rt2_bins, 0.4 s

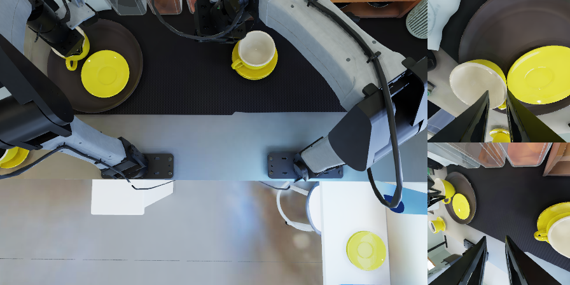R 288 33 459, 9 47 -88, 16 -88 -45, 31. L 314 386 369, 8 13 -99, -64 -76 -15, 29. Camera -4 -5 997, 10 3 -99, 0 -100 -3

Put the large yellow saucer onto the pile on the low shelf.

0 127 171 110 144 137 133 176 116 145 167 127 127 145 177
